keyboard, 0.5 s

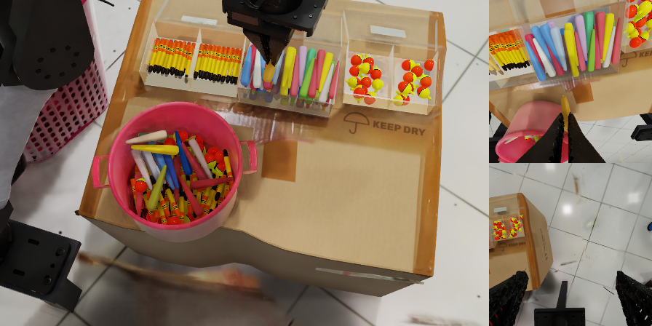R 400 422 258, 15 89 42, 94 -1 -33, 94. L 31 596 398, -1 99 -16, 93 -6 -37, 7. Camera 720, 0 92 40, 100 0 0

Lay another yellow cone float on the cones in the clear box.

L> d25 f30 w19 k3 q7 l3 x4
